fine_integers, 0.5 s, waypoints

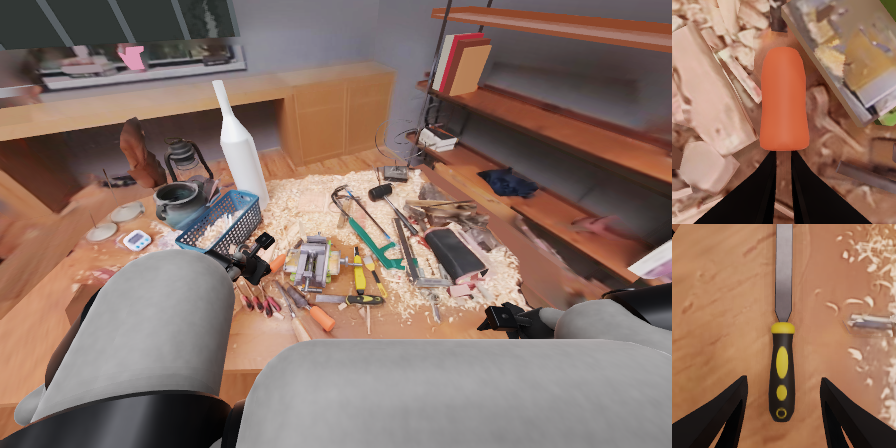R 249 -290 100, 2 50 -86, 100 -3 0, 49. L 484 283 25, 42 -32 -85, -60 -80 0, 10. Base. Camera 64 61 677, 69 0 -72, 0 -100 0
24876,-29036,9963,-19553,-18974,-5314,4930,48398,28289,2480,27158,-9047,7703,1005,0,0,0

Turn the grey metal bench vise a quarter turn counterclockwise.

24885,-29035,9965,-19554,-18977,-5327,5027,47558,28799,6191,27102,-9018,7762,1062,0,7,2
